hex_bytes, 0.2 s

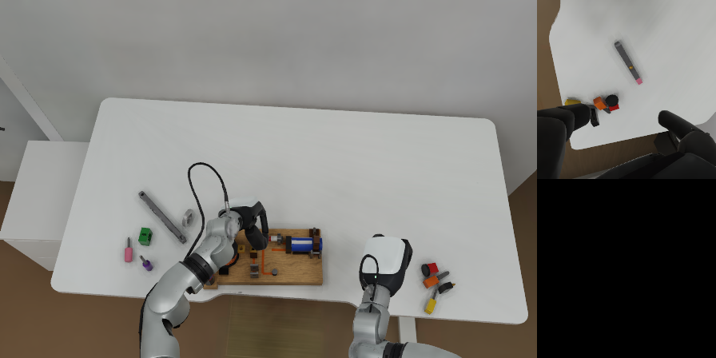R 260 1022 315, 40 86 31, -9 -29 95, 66, tips -9 69 197, -14 154 200, -17 98 120, -37 101 116, -58 103 121. L -8 1109 407, 42 89 -20, 4 21 98, 0, tips -6 97 190, -6 112 193, 5 92 124, 26 97 121, 46 101 126. Camera 1193, 0 89 45, 100 0 0

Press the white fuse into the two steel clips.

80080080080080080041B8008008008008008008008008008008008008008008007EB818833782835825FFF800800800800800800800800800800800800800800800
